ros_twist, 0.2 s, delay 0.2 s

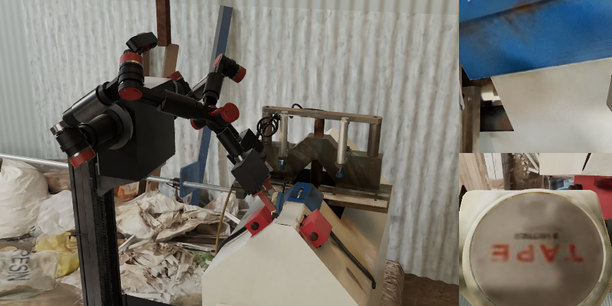R 578 -227 162, 61 6 -79, -9 100 1, 64. L 475 51 126, 58 24 -78, -4 -95 -32, 66. Camera 946 -1614 836, -32 88 -34, 94 34 0

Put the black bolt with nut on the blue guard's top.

right_twist: {linear: {x: 0.002, y: 0.201, z: -0.074}, angular: {x: 0.00, y: 0.00, z: 0.00}}
right_gripper: {position: 0.050}
left_twist: {linear: {x: -0.128, y: 0.126, z: -0.015}, angular: {x: 0.54, y: 0.22, z: 0.18}}
left_gripper: {position: 0.068}
